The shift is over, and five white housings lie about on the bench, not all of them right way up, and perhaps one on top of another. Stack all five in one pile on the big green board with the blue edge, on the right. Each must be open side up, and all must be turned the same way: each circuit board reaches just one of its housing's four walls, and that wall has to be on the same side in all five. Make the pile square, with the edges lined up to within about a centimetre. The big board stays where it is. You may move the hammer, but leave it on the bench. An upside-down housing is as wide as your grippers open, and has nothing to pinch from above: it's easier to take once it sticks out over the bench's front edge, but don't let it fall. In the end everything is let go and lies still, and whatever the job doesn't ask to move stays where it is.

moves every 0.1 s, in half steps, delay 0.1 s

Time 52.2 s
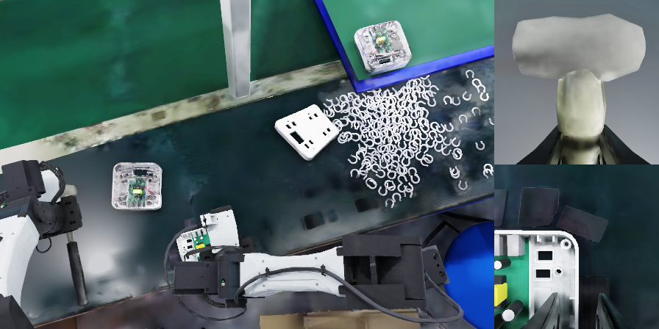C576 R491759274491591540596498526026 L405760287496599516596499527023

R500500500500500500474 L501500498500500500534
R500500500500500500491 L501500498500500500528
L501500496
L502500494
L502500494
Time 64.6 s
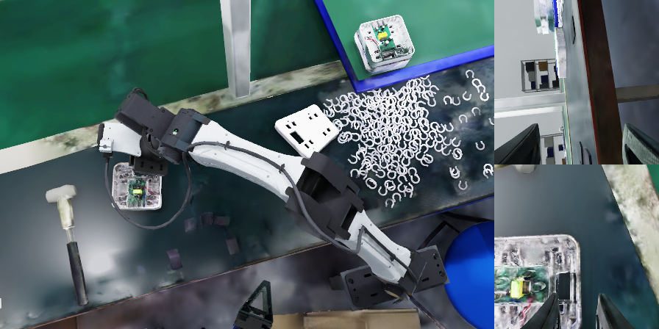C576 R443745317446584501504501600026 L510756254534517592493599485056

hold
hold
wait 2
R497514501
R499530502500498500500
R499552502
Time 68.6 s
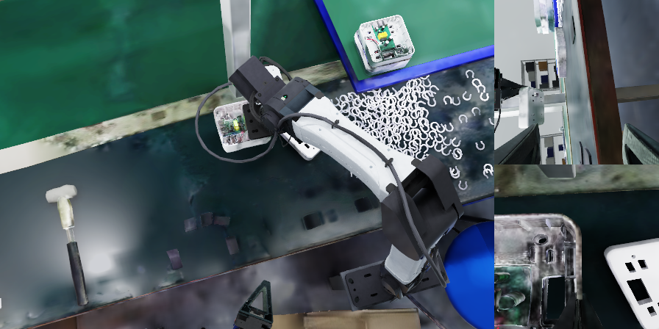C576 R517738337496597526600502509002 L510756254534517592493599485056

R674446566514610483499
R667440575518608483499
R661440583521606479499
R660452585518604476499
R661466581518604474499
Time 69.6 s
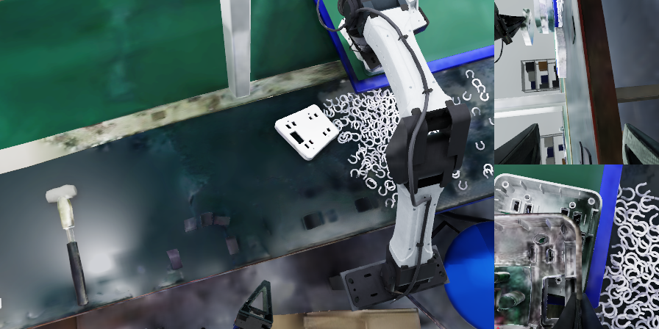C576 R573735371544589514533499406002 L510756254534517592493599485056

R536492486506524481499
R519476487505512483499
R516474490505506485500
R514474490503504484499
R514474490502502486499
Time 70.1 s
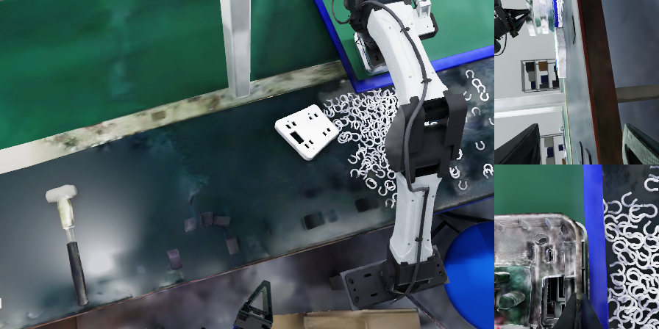C576 R576737371548587511523499403002 L510756254534517592493599485056

R514474490502502486499
R511476491502500488499
R507478492501500490499
R504482493
R503484497
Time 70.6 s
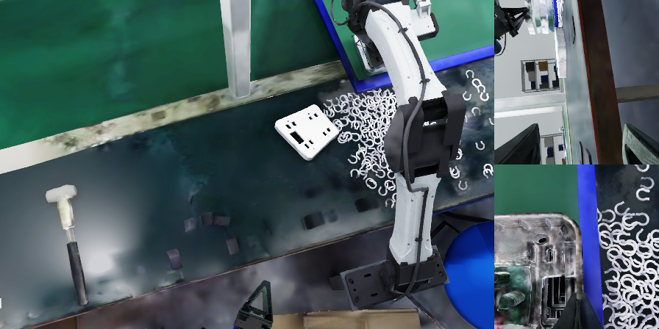C576 R578736370553584510523498403002 L510756254534517592493599485056

R503486499
R502488501
R500490500
R500494500
hold
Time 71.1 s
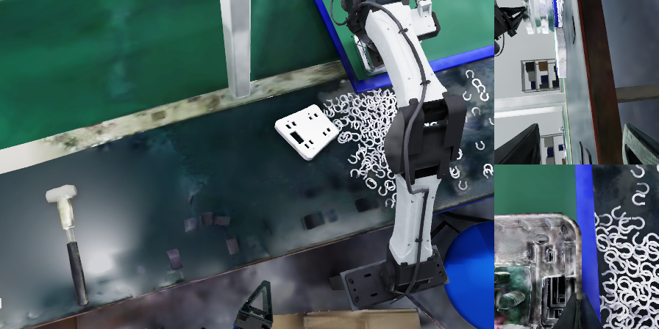C576 R578734369554583511523498403002 L510756254534517592493599485056

hold
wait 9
R499508502
R499516502
R499522502
R499522502
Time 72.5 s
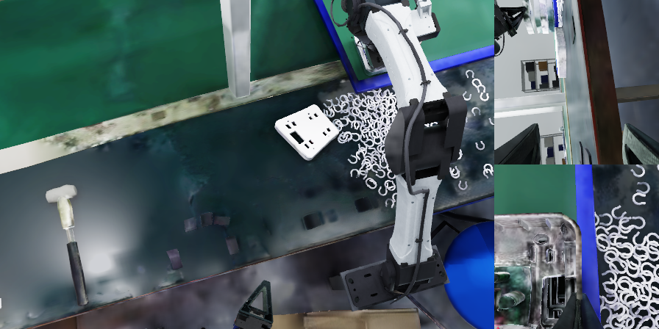C576 R578735369554583511523498403002 L510756254534517592493599485056

R497514503
R496506505
R498500506
hold
hold
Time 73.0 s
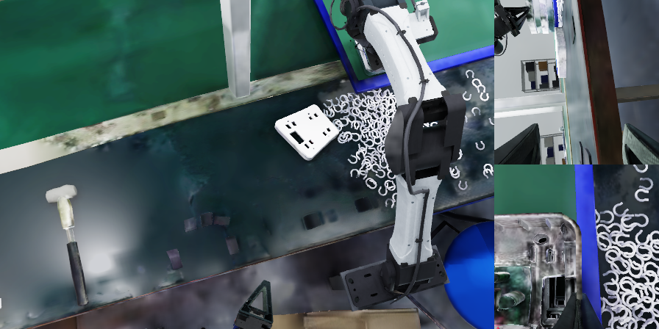C576 R578737369554583511523498403002 L510756254534517592493599485056

hold
hold
R497500501499500502525
R497500501499500502525
R497500501499500502518
hold
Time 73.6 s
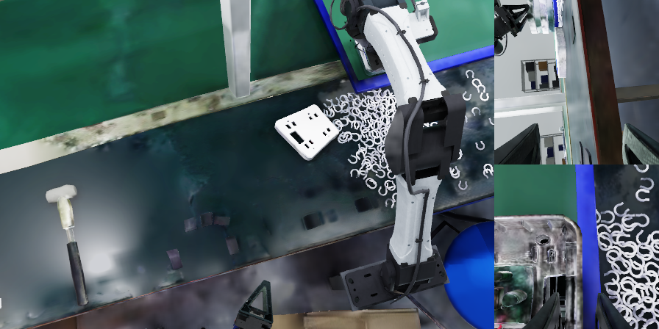C576 R578737369554583511523498403025 L510756254534517592493599485056

hold
hold
R499504497
R499474496497496501500
R499444496495494503500
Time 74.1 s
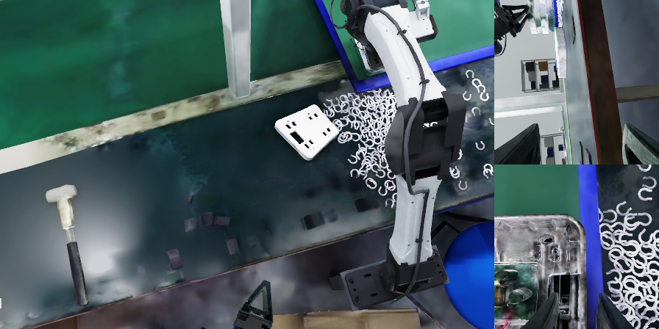C576 R577737370553584512523499403026 L510756254534517592493599485056

R472438477484466512500
R447450454471438518500
R415494422459416523500
R389518411458402527500
R367542409463396531500
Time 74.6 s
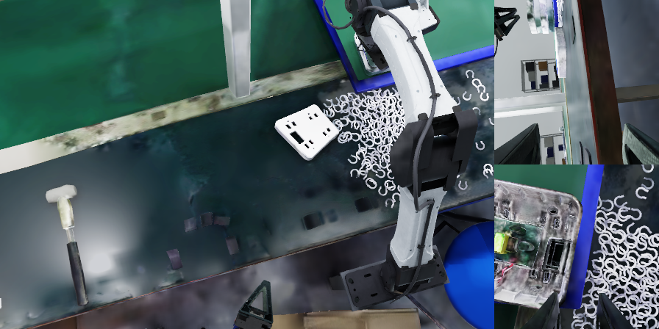C576 R569728360539591513553489416026 L510756254534517592493599485056

R358558417469394532500
R357566420475396534500
R356566424481396536500
R373554438488416532500
R390542449496434528500
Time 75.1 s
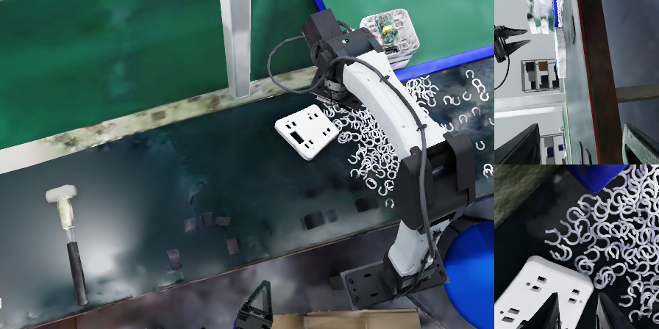C576 R544740342514599509594490466026 L510756254534517592493599485056

R428522476502462520500
R461510492504480514500
R482500503503490509500
R491500503505494506500
R496500501503496505500
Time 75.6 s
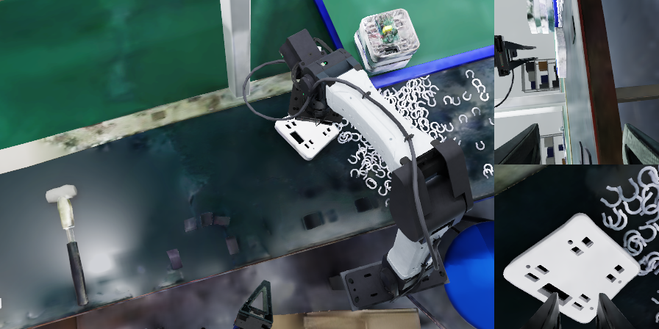C576 R536743338505599510598497482026 L510756254534517592493599485056

hold
hold
hold
hold
hold
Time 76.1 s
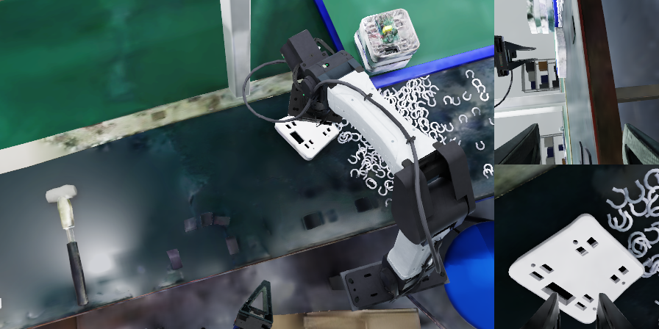C576 R535743339503599511599499483026 L510756254534517592493599485056

hold
hold
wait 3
R506514523500500500540
R511528547500500500540
R510554562501500498539
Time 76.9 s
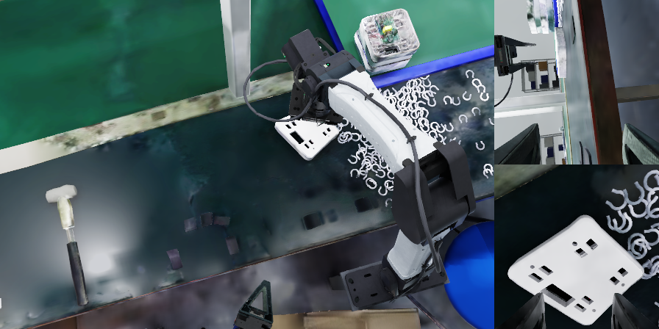C576 R536743340503599512598500483065 L510756254534517592493599485056

R507582567499500497519
R497582545499498497510
R493568529
R490546518
R495542509
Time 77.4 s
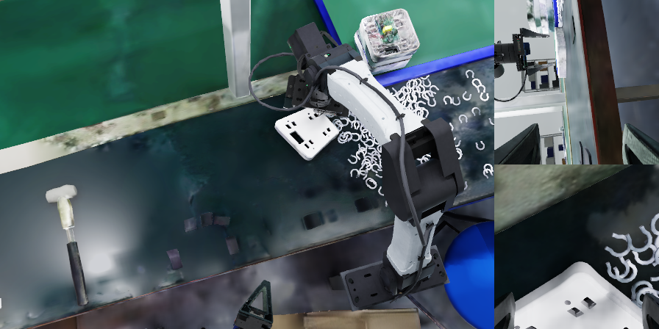C576 R538753348503599512598499482084 L510756254534517592493599485056

R497538497
R496536486494498498500
R492532472494502498500
R486524462494506498500
R474516448496514499500
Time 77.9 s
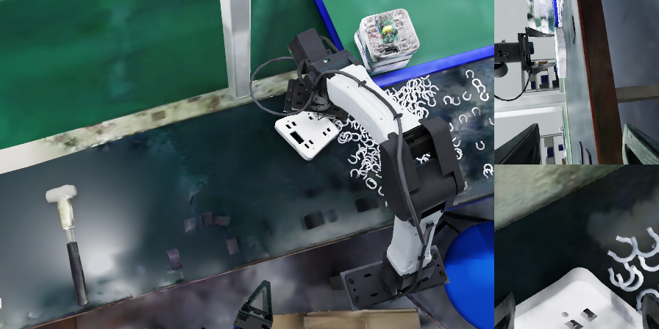C576 R538758345504599510598498481084 L510756254534517592493599485056

R463504438500520500500
R454502425504526501500
R454504419504528499500
R449506415504526499500
R446504416503522499500
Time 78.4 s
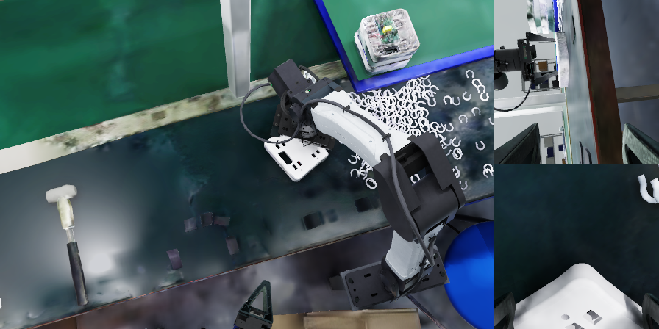C576 R529759329504599509596498473084 L510756254534517592493599485056

R445502414503516499500
R445500414504510499500
R452500410503504497500
R459500410503500497500
R470502413503496497500
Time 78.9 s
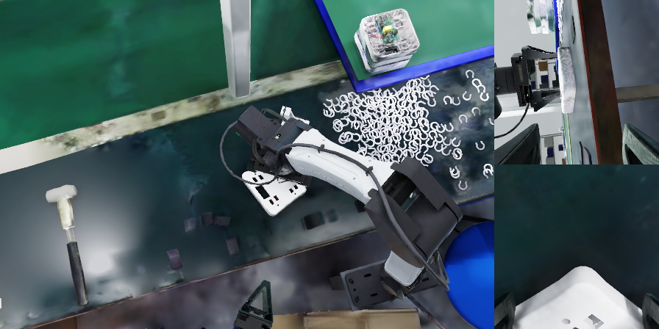C576 R517759310504599510596499474084 L510756254534517592493599485056

R480502416503492497500
R492502416503488497500
R499502416505486497500
R508502421505484497500
R512502426505486497500
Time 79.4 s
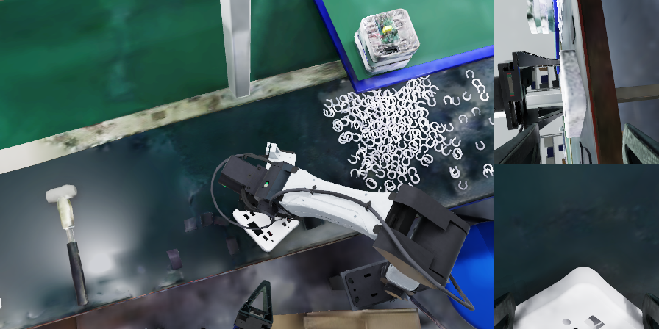C576 R515759294502599510599500484084 L510756254534517592493599485056

R512502447503490497500
R510502461504494495500
R508504475504496495500
R508504480504498495500
R509504486
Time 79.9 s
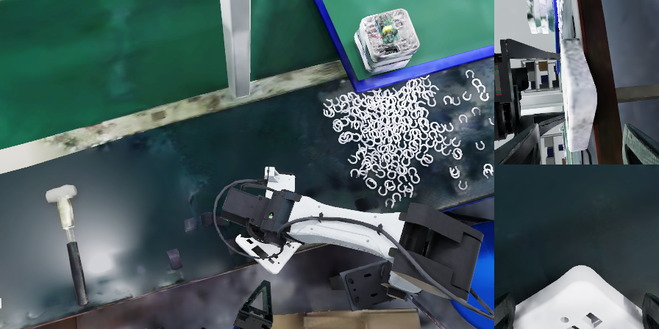C576 R516759283501599511600500493084 L510756254534517592493599485056

R508502494
R507504498
R506504500
R506504500
R506504500
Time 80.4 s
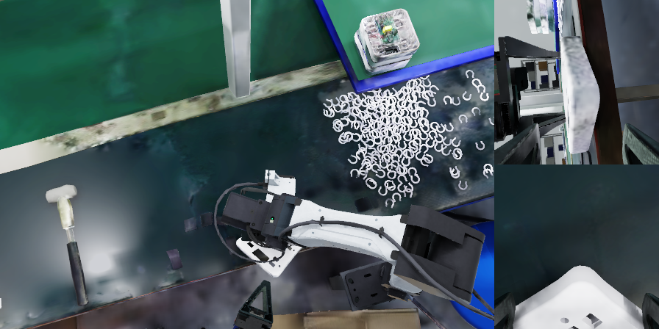C576 R516759283501599511600500492084 L510756254534517592493599485056

R506504500
R506504500
R506504500
R506504500
R505504497
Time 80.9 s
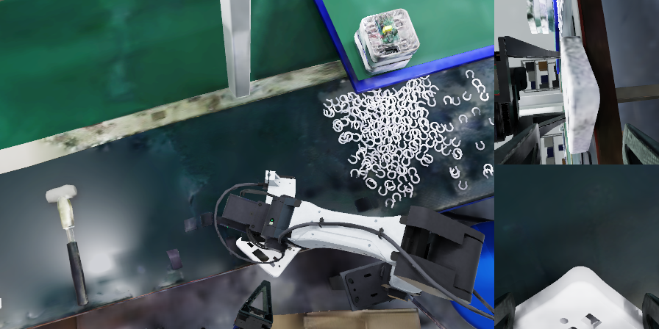C576 R516759283501599513600500492084 L510756254534517592493599485056

R505504497
R505504497
R504504499
R504504499
hold
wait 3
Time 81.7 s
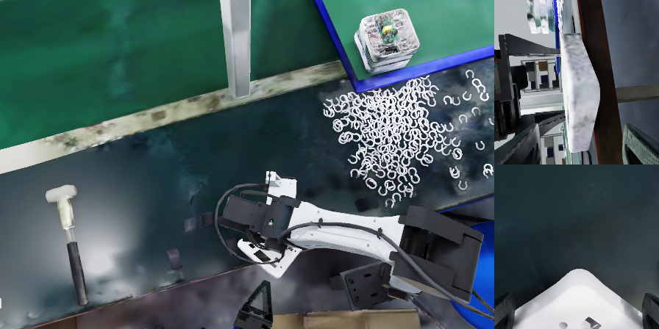C576 R517760283503599513600498492084 L510756254534517592493599485056

hold
R500464508 L510502514
R500426519 L520506529499498502500
R496392526 L526508544
R492368533502498507500 L530508547
R498400520502496507500 L527508535499506502500
R506440508 L524506524499508502500
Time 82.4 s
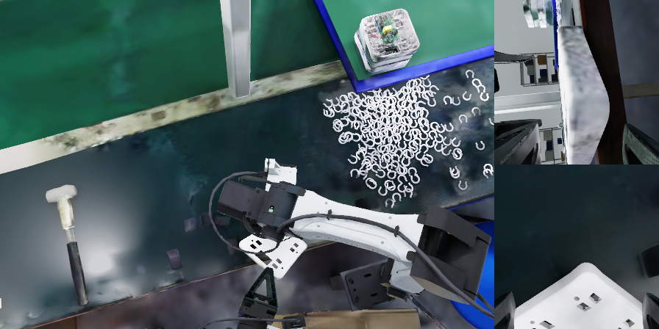C576 R515745287502599513600499491084 L512757262530517594493598484056

R511476499 L522502509500508500500
R504482501 L518500501500508500500
R495482503 L515498498500506500500
R492482504500500506500 L511500499
R490482505502500507500 L511500499
